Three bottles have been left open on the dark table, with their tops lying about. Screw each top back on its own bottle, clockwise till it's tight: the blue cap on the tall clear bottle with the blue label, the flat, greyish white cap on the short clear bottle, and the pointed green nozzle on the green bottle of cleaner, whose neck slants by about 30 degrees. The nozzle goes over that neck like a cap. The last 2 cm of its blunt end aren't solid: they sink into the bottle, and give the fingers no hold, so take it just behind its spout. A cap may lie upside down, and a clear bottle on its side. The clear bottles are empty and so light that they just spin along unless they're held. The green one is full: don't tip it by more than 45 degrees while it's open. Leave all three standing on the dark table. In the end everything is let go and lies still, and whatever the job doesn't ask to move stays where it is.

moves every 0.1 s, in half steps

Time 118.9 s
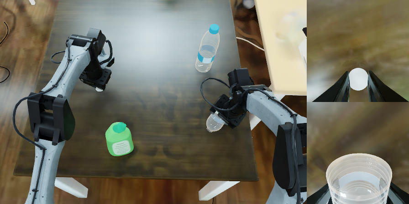C564 R558718344482597517577524441054 L448716372503600501594498466028

L494506483492500503500
L494510483492500503500
L494512483494500503500
L494514483494498503500
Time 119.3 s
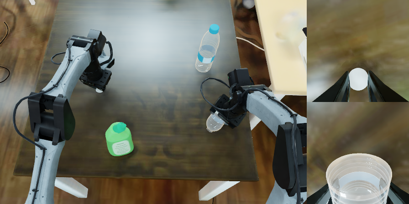C564 R558718344482597516577524441054 L448718371502600499594497466028

L494514487
L497506494
L497510490
L497516490
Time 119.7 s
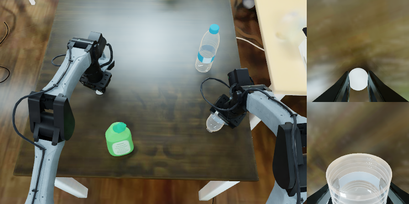C564 R558718344482597516577524441054 L447719370502600499594497466028

L497516490496500502514
L497516490496500502509
L497512490
L497506488
